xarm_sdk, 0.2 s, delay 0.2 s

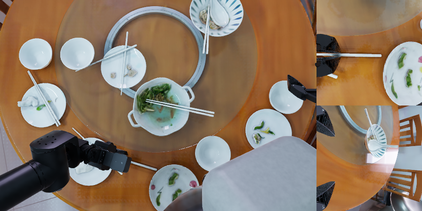R 377 -343 215, 79 21 -58, 26 -97 0, 92. L 182 238 22, -18 -40 -90, -91 42 0, 5. Camera 169 123 1002, 19 -3 -98, -14 -99 0
right.set_servo_cartesian([377.1, -342.7, 214.9, -179.7, -54.4, 14.8])
right.set_gripper_position(850)
left.set_servo_cartesian([182.4, 237.6, 21.8, -179.7, -25.7, -114.7])
left.set_gripper_position(45)

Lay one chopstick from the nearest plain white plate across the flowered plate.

left.set_servo_cartesian([185.2, 243.9, 34.0, -179.7, -25.7, -114.5])
left.set_gripper_position(0)
